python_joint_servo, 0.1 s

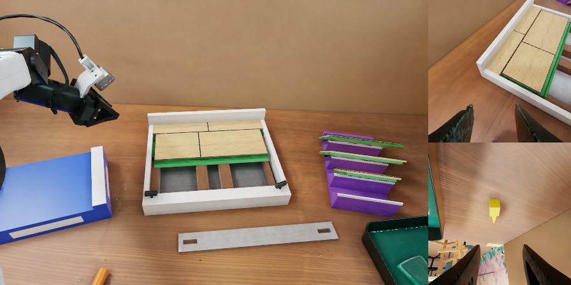R joints -38 132 120 -84 30 -68, 278 -581 119, -39 -33 -86, 53 -84 8, 46. L joints 13 126 108 -47 44 56, 523 263 161, 47 -60 -65, -78 -62 0, 40. Camera -19 8 590, 72 0 -69, 3 -100 3
right.servo_j([-0.667, 2.309, 2.086, -1.460, 0.521, -1.191])
right.gripper.move(0.046)
left.servo_j([0.231, 2.191, 1.889, -0.818, 0.772, 0.974])
left.gripper.move(0.040)

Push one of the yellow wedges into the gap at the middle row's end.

right.servo_j([-0.705, 2.379, 2.056, -1.451, 0.565, -1.167])
